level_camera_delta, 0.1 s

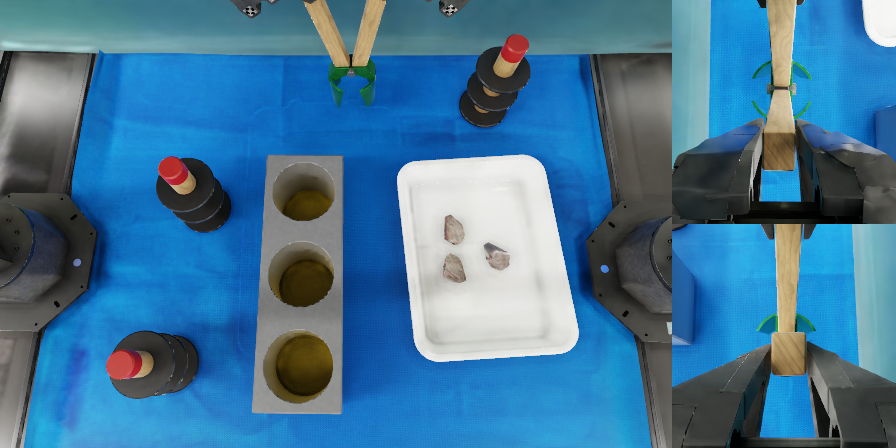R 53 403 399, -65 76 2, 2 -1 100, 16. L -31 406 401, 64 77 -1, -3 1 -100, 16. Camera 676, -1 96 29, 100 1 0

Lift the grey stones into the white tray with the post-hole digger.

R488518513501499500484 L490516511499499500484
